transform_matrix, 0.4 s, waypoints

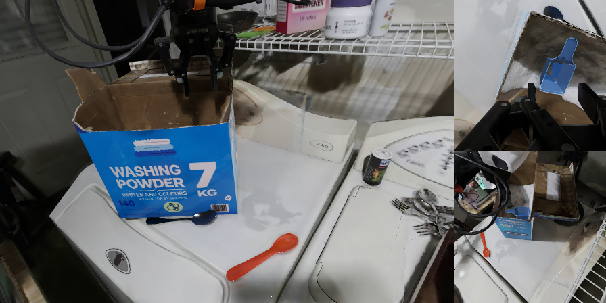R 510 -179 288, -1 7 -100, -84 54 4, 47. Camera 197 -509 446, 62 55 -57, 62 -78 -8
matrix: -0.537 -0.844 -0.005 0.510 -0.842 0.535 0.071 -0.179 -0.057 0.043 -0.997 0.288; gripper: 0.047

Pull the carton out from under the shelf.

matrix: -0.746 -0.666 0.002 0.540 -0.666 0.746 0.012 -0.207 -0.010 0.008 -1.000 0.285; gripper: 0.046
